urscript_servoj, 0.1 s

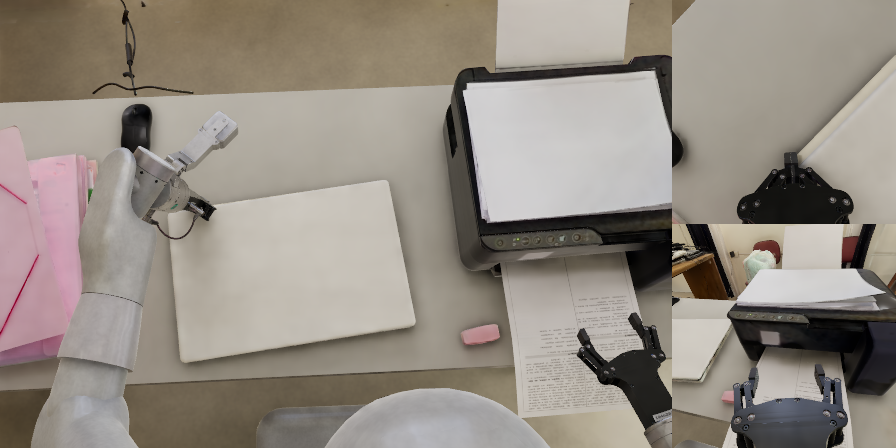R joints -68 9 34 -126 29 -6 35, 246 -325 191, 92 25 -30, 25 -97 -3, 71. L joints -34 29 30 -66 16 57 -57, 515 278 25, 24 -15 -96, -61 -79 -3, 0. Camera 103 60 1147, 31 -1 -95, -3 -100 0
servoj([-1.1825, 0.1567, 0.5911, -2.2072, 0.5090, -0.1052, 0.6059]) # right
rq_move(0) # right
servoj([-0.5920, 0.5000, 0.5189, -1.1477, 0.2794, 0.9900, -0.9875]) # left
rq_move(255) # left

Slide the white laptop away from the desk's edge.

servoj([-0.5418, 0.5196, 0.5124, -1.2045, 0.2686, 1.0265, -0.9981]) # left
